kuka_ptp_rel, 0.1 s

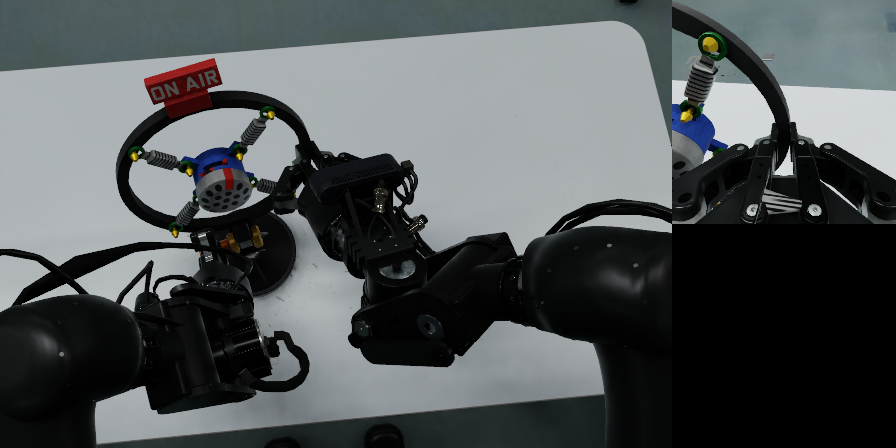R joints 107 4 -37 89 -19 -35 -31, 496 5 213, 81 24 -54, 18 -97 -16, 14. L joints -98 -2 47 -94 -109 25 -42, 423 142 83, 62 11 -78, 76 15 63, 31. Camera 159 14 1044, 28 -4 -96, -13 -99 0

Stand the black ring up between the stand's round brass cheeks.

R: PTP_REL {A1 0.08, A2 0.00, A3 -0.03, A4 0.19, A5 -0.13, A6 -0.25, A7 0.02}
R: GRIP(0.0)
L: PTP_REL {A1 -0.30, A2 0.09, A3 -0.13, A4 -0.40, A5 -0.15, A6 0.04, A7 -0.19}
L: GRIP(32.0)
